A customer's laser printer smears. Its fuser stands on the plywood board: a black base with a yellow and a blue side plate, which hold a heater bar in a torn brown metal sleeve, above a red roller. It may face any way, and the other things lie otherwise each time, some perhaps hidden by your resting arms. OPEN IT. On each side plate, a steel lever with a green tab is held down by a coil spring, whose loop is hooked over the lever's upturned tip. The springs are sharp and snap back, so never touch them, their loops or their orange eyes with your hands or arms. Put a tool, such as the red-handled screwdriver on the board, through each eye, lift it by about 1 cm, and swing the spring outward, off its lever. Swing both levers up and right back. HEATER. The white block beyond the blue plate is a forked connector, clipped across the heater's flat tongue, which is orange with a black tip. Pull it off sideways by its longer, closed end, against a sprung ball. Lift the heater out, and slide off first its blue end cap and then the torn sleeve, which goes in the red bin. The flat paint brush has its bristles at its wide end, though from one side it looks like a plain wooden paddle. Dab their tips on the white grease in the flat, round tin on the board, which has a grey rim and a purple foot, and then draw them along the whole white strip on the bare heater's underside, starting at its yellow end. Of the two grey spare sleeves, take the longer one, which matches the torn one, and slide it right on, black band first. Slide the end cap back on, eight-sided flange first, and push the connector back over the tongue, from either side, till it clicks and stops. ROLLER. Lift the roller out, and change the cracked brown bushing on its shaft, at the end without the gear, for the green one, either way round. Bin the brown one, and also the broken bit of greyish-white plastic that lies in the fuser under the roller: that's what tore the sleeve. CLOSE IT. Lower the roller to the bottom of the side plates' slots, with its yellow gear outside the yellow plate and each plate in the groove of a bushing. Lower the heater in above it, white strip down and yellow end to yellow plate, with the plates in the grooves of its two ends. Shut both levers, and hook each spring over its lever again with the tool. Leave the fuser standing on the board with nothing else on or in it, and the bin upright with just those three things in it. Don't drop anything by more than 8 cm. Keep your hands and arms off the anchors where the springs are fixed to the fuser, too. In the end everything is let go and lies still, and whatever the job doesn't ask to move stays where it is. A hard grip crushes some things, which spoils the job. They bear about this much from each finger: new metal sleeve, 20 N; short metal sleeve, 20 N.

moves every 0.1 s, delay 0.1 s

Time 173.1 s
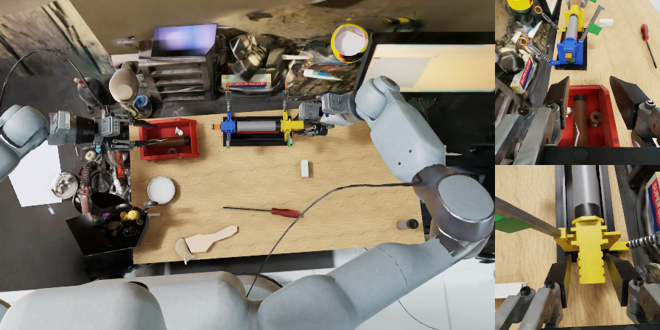C581 R530810328448585501499499600037e588693255 L439784317588547504504499400041e332707244

R518465501
R520466494501501502500
R518470484501502504500
R514484461500503506500
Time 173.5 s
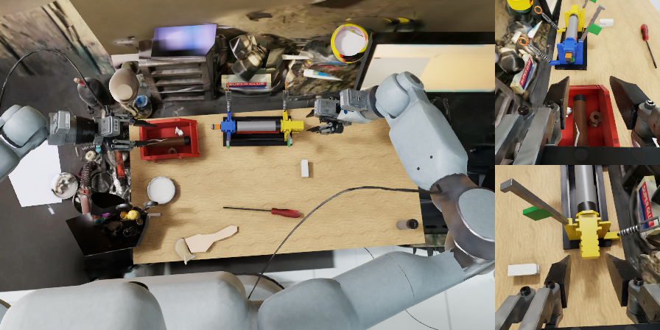C581 R537798326446584502501498600037e592688248 L439784317588547504504499400041e332707244

R507493446501504509500
R502506432499504509505
R499513428499504508505
R494516428499503508505
